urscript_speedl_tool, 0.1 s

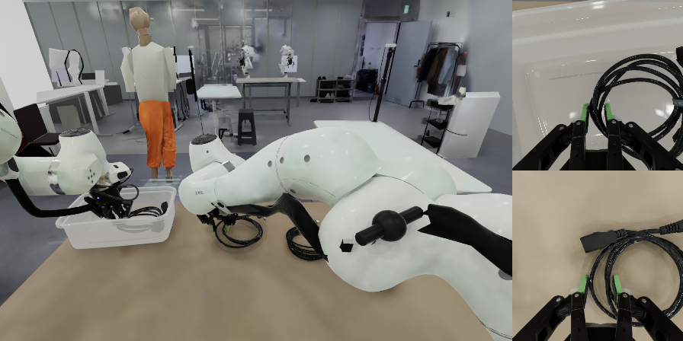R -121 542 682, 2 98 21, 100 -1 -8, 37. L -473 533 710, -1 98 21, 100 0 5, 24. Camera 578, 0 43 90, 100 0 0

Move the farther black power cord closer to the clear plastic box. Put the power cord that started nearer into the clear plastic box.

speedl(in_tool([-0.005, -0.001, 0.023, 0.00, 0.00, 0.00]), a=5) # right
rq_move(254) # right
speedl(in_tool([0.000, 0.005, 0.020, 0.00, 0.00, 0.00]), a=5) # left
rq_move(255) # left
